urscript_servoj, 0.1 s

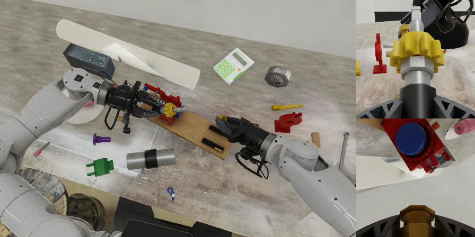R joints 62 -25 -74 -119 -56 -11 -20, 437 -99 232, 44 81 -39, -62 59 51, 28. L joints 1 -23 8 -90 -78 -4 -66, 419 112 231, 0 -97 -22, -100 0 1, 26. Camera 105 -29 965, 38 9 -92, 23 -97 0
servoj([1.0735, -0.4353, -1.2997, -2.0795, -0.9733, -0.1898, -0.3406]) # right
rq_move(176) # right
servoj([0.0115, -0.3944, 0.1381, -1.5727, -1.3573, -0.0647, -1.1535]) # left
rq_move(181) # left

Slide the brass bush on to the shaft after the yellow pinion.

servoj([0.9828, -0.4779, -1.1851, -2.0949, -0.8797, -0.1009, -0.4064]) # right
rq_move(255) # right
rq_move(255) # left
